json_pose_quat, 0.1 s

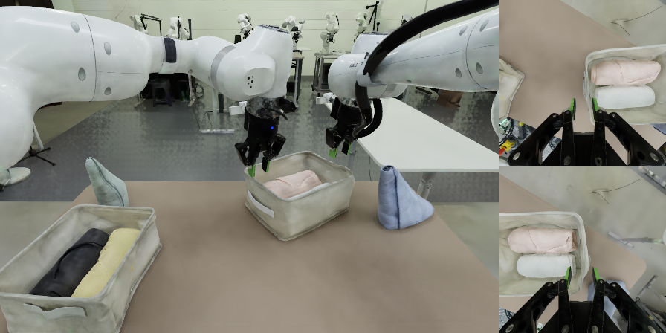R 687 -289 178, 15 8 -99, 49 -87 0, 49. L 553 -33 191, 15 8 -99, 49 -87 1, 38. Camera -101 -14 556, 88 1 -48, 0 -100 0
{"right": {"position": [0.687, -0.289, 0.178], "rotation": [0.019, -0.964, -0.252, -0.083], "gripper": 0.049}, "left": {"position": [0.553, -0.033, 0.191], "rotation": [0.018, -0.964, -0.253, -0.085], "gripper": 0.038}}

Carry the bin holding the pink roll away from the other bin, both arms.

{"right": {"position": [0.693, -0.294, 0.178], "rotation": [0.024, -0.963, -0.256, -0.083], "gripper": 0.048}, "left": {"position": [0.555, -0.039, 0.191], "rotation": [0.019, -0.963, -0.256, -0.084]}}
